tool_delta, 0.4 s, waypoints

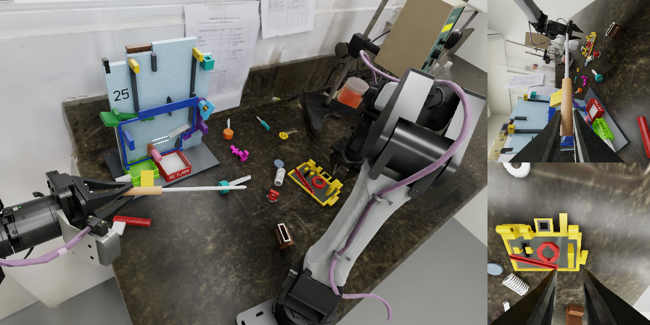R 365 513 457, 5 100 -2, 66 -5 -75, 29. L -112 383 247, 76 17 63, 5 95 -32, 13. Camera 597, 15 74 66, 98 -20 0

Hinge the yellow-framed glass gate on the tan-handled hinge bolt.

R499500537500500501501 L500500500500500500487
